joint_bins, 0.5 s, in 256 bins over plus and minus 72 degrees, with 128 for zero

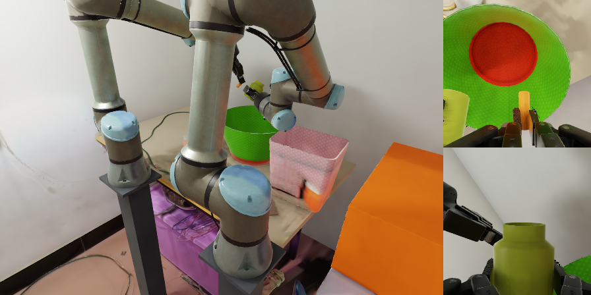R joints 91 -79 120 -41 35 35, 525 98 329, 58 82 0, 67 -48 -57, 61. L joints 74 -90 109 -132 -98 16, 566 192 357, 33 -23 -91, 55 83 -1, 12. Camera -395 -537 670, 66 58 -48, 66 -75 0

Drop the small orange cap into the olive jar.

128 128 128 128 128 128 60 130 132 123 119 123 130 0
